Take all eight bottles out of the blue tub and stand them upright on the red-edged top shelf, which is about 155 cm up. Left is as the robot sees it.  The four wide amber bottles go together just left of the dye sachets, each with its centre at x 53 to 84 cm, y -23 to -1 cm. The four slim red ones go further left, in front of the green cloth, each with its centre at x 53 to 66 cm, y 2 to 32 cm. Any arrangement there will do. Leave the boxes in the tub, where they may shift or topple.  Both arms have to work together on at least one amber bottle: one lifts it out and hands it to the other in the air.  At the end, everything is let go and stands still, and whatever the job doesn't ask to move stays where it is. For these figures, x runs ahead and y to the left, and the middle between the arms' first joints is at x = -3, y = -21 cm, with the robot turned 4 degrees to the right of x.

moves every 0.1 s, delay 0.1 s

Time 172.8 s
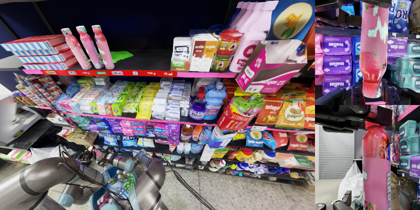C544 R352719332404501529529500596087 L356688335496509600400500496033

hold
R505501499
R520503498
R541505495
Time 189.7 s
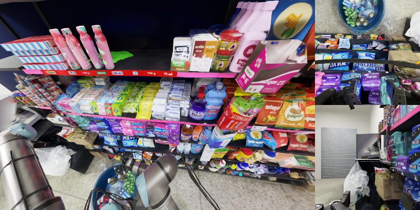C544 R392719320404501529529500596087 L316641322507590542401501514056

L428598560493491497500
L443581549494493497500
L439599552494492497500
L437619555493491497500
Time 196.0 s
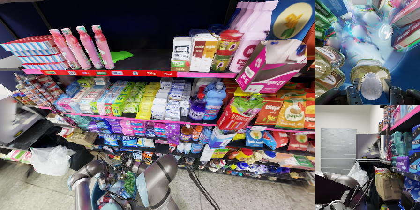C544 R392719320404501529529500596087 L308903317500600500413500451041

L501501498499500500465
L501495498499500500465
L501488497499500500465
L501483497
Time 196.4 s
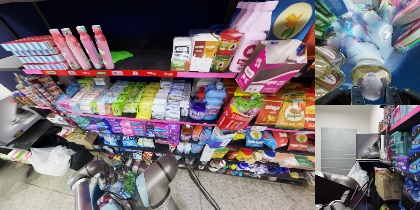C544 R392719320404501529529500596087 L309903317500600500413500451035

L500477500
L498474502
L499473502
L499472502
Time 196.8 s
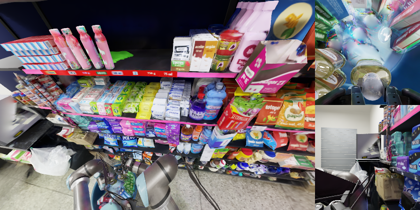C544 R392719320404501529529500596087 L309899316500600500413500451035

L499472502
L499477502
L499477501
L499477501
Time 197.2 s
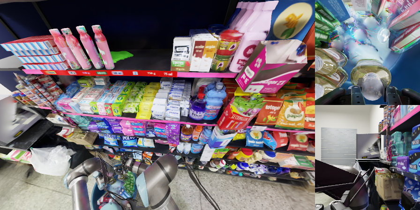C544 R392719320404501529529500596087 L309893316500600500413500451035

L499476501
L498474502
L498473502
L498473502
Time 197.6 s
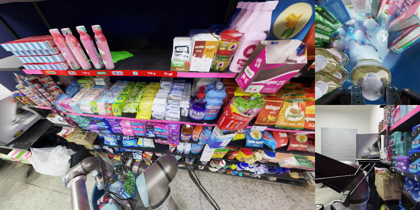C544 R392719320404501529529500596087 L309888316500600500413500451035

L499473501
L499472501
L499477501
L499477501
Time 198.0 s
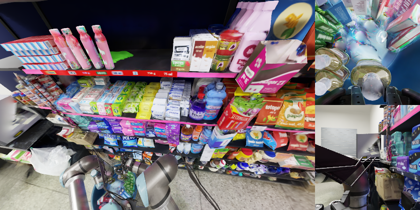C544 R392719320404501529529500596087 L309882316500600500413500451035

L499477501
L499476501
L499474501
L499473501
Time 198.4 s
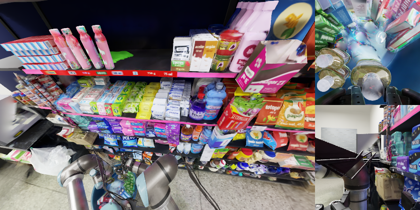C544 R392719320404501529529500596087 L309877316500600500413500451035

L499473501
L499472501
L499472501
L499477501
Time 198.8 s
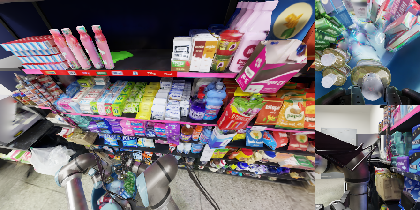C544 R392719320404501529529500596087 L309871316500600500413500451035

L499477501
L499477501
L499476501
L499474501
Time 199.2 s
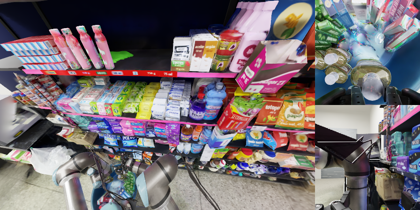C544 R392719320404501529529500596087 L309866316500600500413500451035

L499473501
L499473501
L499473501
L499473501
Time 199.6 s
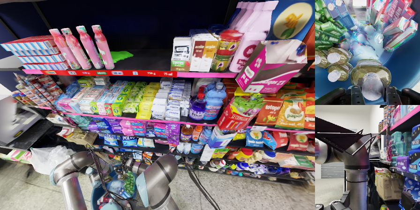C544 R392719320404501529529500596087 L309860317500600500413500451035

L499478501
L499484500
L500489500
L500493500
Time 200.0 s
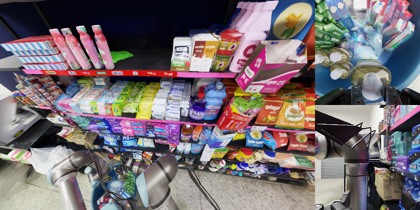C544 R392719320404501529529500596087 L309856317500600500413500451035

L500495500
L499496500
L499497500
hold
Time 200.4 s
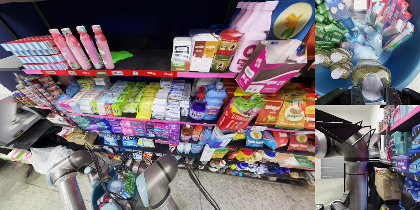C544 R392719320404501529529500596087 L309855317500600500413500451035

hold
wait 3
L500498502
L498489506500501500490
L496476512500502500490
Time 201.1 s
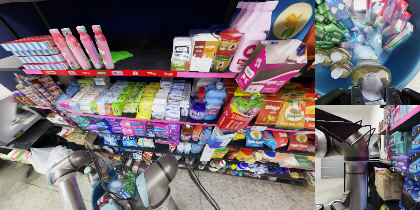C544 R392719320404501529529500596087 L308854317500600500413500451035

L494458519500504500490
L493439525500506500490
L493421530500508500490
L495403533500509500490
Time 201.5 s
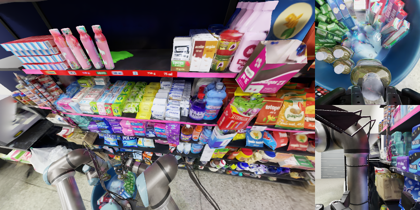C544 R392719320404501529529500596087 L307843321500600500411500454035

L499388534500510500490
L504375532500512500490
L505401523500509500490
L511394519500510500490
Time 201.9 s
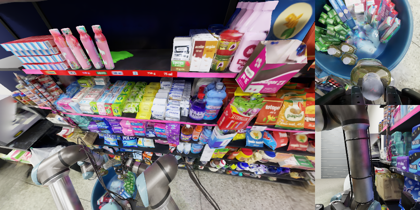C544 R392719320404501529529500596087 L306816329500600500407500462035

L518386513500511500490
L526372507500513500490
L523397504500510500490
L529391497500511500490
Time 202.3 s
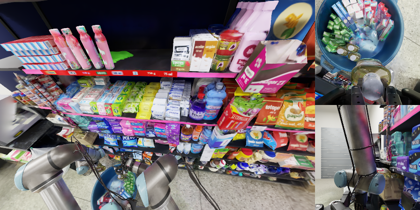C544 R392719320404501529529500596087 L310789333500600500404500471035

L536389489500512500490
L545381480500513500490
L538406481500511500490
L543407474500511500490
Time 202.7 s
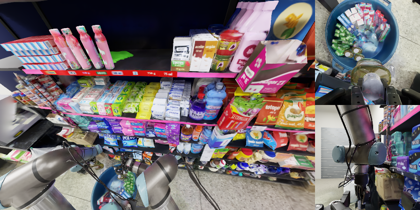C544 R392719320404501529529500596087 L318762330500600500402500480035

L547410466500512500490
L554409457500513500490
L558411449500514500490
L560419444500513500490
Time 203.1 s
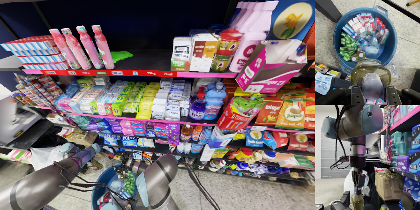C544 R392719320404501529529500596087 L330740322500600500401500490035

L558430442500513500490
L555442442500512500490
L550453444500511500490
L544464449500510500490
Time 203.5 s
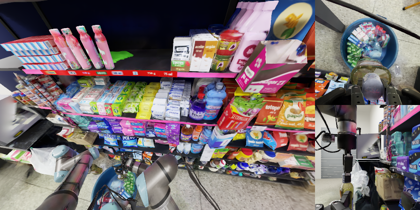C544 R392719320404501529529500596087 L343723308500600500400500500035

L537473456500508500490
L529481464500507500490
L521488474499505499490
L514493484499503499490
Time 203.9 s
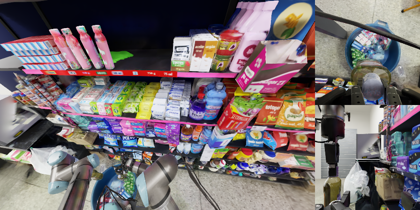C544 R392719320404501529529500596087 L352717298500600501400499507035

L508497491
L505499496
L503500498
hold
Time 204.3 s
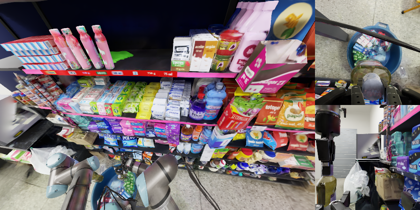C544 R392719320404501529529500596087 L353716295500600500400500508035

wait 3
R487514486500496500500
R459546451500488500500
R436578414500480500500
R442572420500482500500
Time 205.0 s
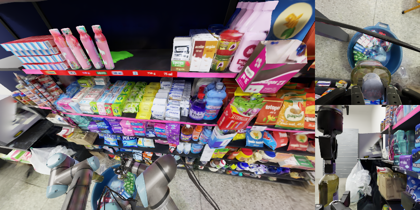C544 R387725314403501524524500597087 L354716295500600500400500508035

R447571419500482500500
R466549443500488500500
R479532462500492500500
R489518478500496500500
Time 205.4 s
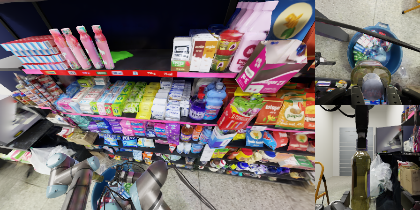C544 R375740296401501510510500599087 L354716295500600500400500508035

R494509489
R497504495
R499502497
hold
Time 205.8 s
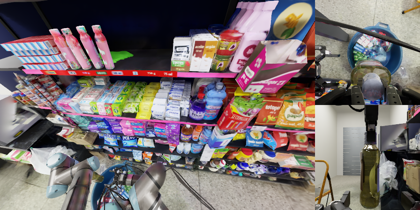C544 R374743294400501509509500600087 L354716295500600500400500508035

hold
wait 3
R494500501
R488500502
R482500502
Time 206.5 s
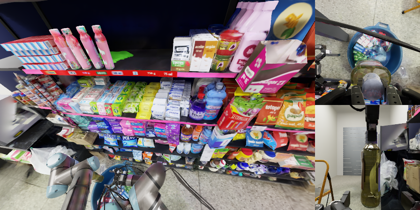C544 R374743293400501509509500600087 L354716295500600500400500508035

R478500502
R476500501
R475500501
R475500501
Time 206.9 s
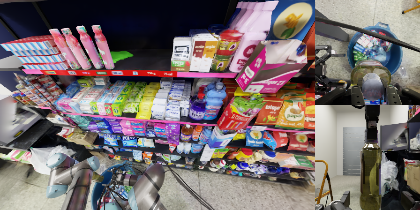C544 R368743294400501509509500600087 L354716295500600500400500508035

R481500501
R481500501
R480500501
R478500501
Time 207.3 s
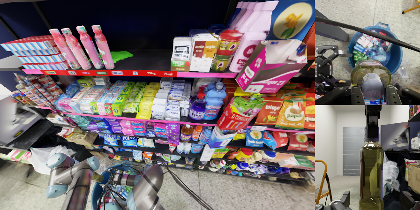C544 R363743294400501509509500600087 L354716295500600500400500508035

R476500501
R476500501
R475500501
R475500501
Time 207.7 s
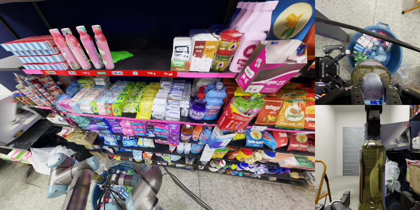C544 R358743294400501509509500600087 L354716295500600500400500508035

R480500501
R486500501500499500460
R491500501500499500460
R494500500500500500460
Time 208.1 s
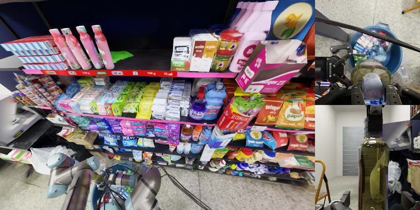C544 R353743295400501509509500600087 L354716295500600500400500508035

R497500500
R498500499500500500460
R499501500500500500460
R499500501500500500460
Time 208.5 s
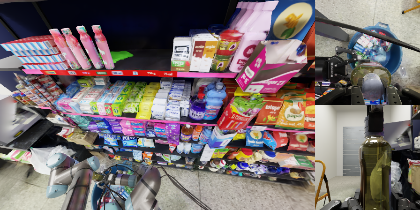C544 R353743295400501509509500600053 L354716295500600500400500508034

R499500501500500500460
R499500501500500500460 L500499500500500500522
L500499500500500500522
L500493500500500500522
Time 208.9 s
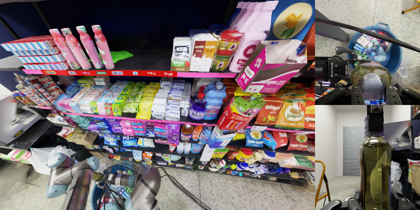C544 R352743295400500509509500600053 L354716295500600500400500508034

L500487499500500500522
L500482499500500500521
L500478499500500500506
L500477498
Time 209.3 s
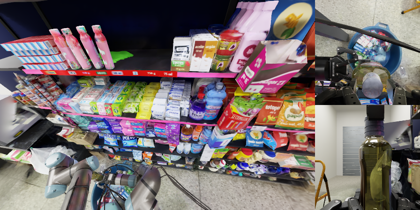C544 R352743295400501509509500600053 L354713295500600500400500508056

L500478498
L500478497
L500478496
L500479496
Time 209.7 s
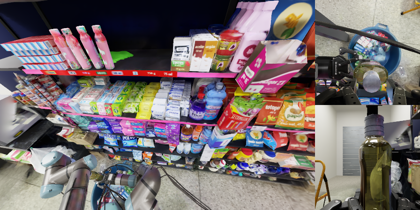C544 R352743295400501509509500600053 L354707295500600500400500508056

L500480496
L500482496
L499483496
L499485496
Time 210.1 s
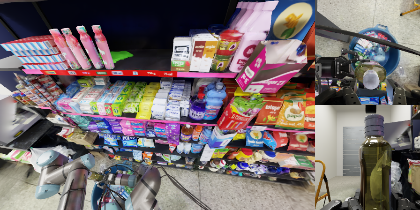C544 R352743295400501509509500600053 L354703294500600500400500508056

L499486496
L500489497
R502495500 L500487496
R504490499 L500484495
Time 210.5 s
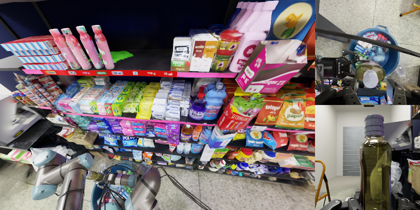C544 R352743295400501509509500600053 L354699293500600500400500508056

R505485499 L500481494
R506481499 L499479494
R505485499 L499483495
R504489499 L499488497
